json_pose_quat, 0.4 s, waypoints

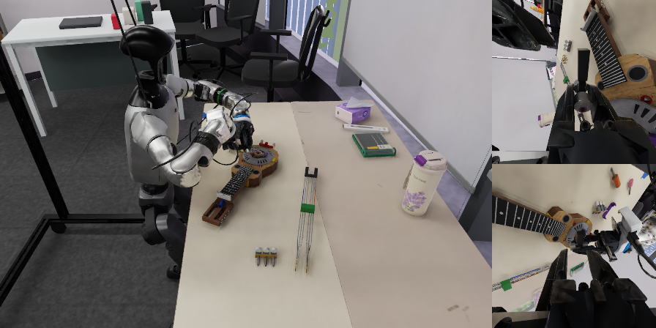R 235 -36 171, 24 53 -81, -12 85 52, 29. L 279 3 122, 17 -89 -42, -27 37 -89, 20. Camera 257 -963 768, 1 81 -59, 100 -2 0
{"right": {"position": [0.235, -0.036, 0.171], "rotation": [0.135, -0.025, 0.951, 0.276], "gripper": 0.029}, "left": {"position": [0.279, 0.003, 0.122], "rotation": [0.005, 0.163, -0.826, 0.539], "gripper": 0.020}}

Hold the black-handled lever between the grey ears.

{"right": {"position": [0.223, -0.028, 0.170], "rotation": [0.138, -0.077, 0.958, 0.238], "gripper": 0.030}, "left": {"rotation": [0.008, 0.161, -0.825, 0.542], "gripper": 0.004}}
